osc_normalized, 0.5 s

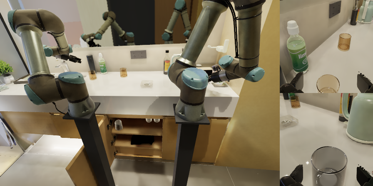R 414 -464 91, 61 61 -50, 71 -71 0, 88. L 626 618 211, 44 -75 -50, -86 -50 0, 88. Camera -611 -147 574, 86 14 -50, 13 -99 -6

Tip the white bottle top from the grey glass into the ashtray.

[0.143, 0.137, -0.172, 0.000, 0.000, 0.000, -1.00, 0.000, 0.000, 0.000, 0.000, 0.000, 0.000, -1.00]
